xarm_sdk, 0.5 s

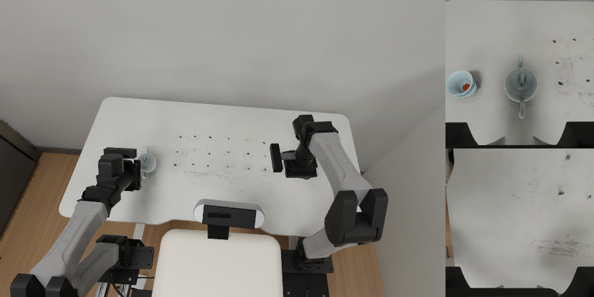R 276 -319 163, -2 -1 -100, 100 5 -2, 43. L 249 287 118, 70 -3 -72, -3 -100 0, 35. Camera -95 -11 954, 50 -1 -87, 2 -100 3
right.set_servo_cartesian([276.2, -318.9, 162.5, -178.7, 0.4, 92.9])
right.set_gripper_position(489)
left.set_servo_cartesian([248.6, 287.1, 118.4, 179.7, -44.3, -1.7])
left.set_gripper_position(401)

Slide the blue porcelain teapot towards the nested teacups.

right.set_servo_cartesian([276.1, -318.9, 162.4, -178.7, 0.5, 93.0])
right.set_gripper_position(488)
left.set_servo_cartesian([243.9, 286.6, 111.9, 179.8, -42.3, -2.3])
left.set_gripper_position(406)
